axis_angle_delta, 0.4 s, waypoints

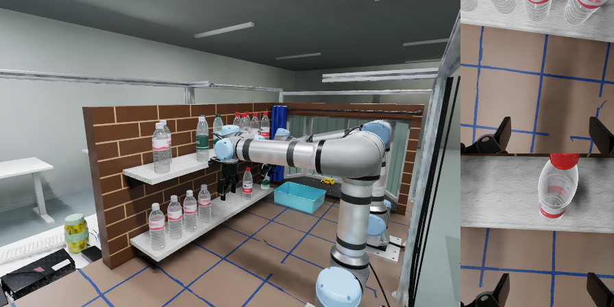R 594 -216 293, 33 6 -94, 6 -100 -4, 88. L 518 243 341, 8 -3 -100, 13 -99 4, 88. Camera -125 1032 774, 61 -76 -22, -78 -62 0

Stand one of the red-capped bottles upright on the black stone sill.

right position: 8.1 -1.5 -3.6; rotation: 0.05 -1.00 0.00 33.0
